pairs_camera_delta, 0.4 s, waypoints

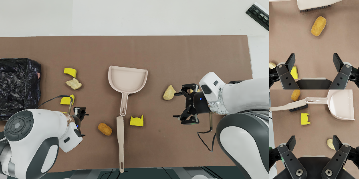R 164 66 600, -52 18 83, 13 -95 29, 88. L -226 162 670, 12 23 97, -11 97 -22, 87. Camera 866, 3 -15 -99

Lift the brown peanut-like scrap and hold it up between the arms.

R: position x=-82 y=+20 z=+30 rotation rx=+7.1 ry=-13.1 rz=-24.0 | L: position x=+34 y=+30 z=+86 rotation rx=+1.7 ry=+8.6 rz=+26.7
